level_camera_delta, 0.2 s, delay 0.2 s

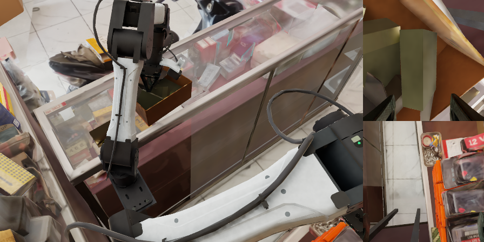R 261 447 165, 41 88 24, 52 -1 -85, 98. L -106 759 660, -14 91 -39, -12 -40 -91, 52. Camera 957, 0 83 56, 100 0 0

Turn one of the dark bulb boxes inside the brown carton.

R500500500 L492527486497498497501
